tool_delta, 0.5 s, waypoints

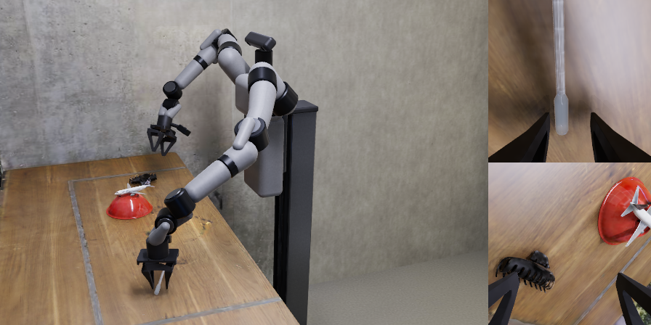R -327 688 2019, -16 87 -47, -29 -49 -82, 85. L -225 813 1278, 1 100 0, 100 -1 -2, 34. Base. Camera 836, 0 34 94, 100 0 0

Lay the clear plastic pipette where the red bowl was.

R500500500500500500501 L502496506501501500486 B500500500
